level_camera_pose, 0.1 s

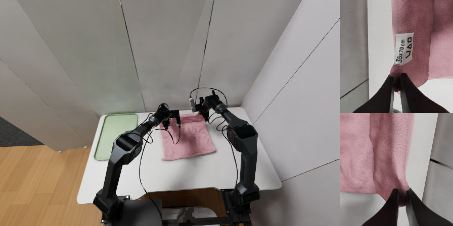R 204 769 609, -7 93 35, -16 -36 92, 9. L -42 768 565, -4 87 50, 15 50 -85, 8. Camera 911, -1 79 62, 100 1 0
R551692402493593535484464592009 L489692391496587550515550415008

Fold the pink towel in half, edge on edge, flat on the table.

R553685393493592539483461590000 L491685382496586551516551416000
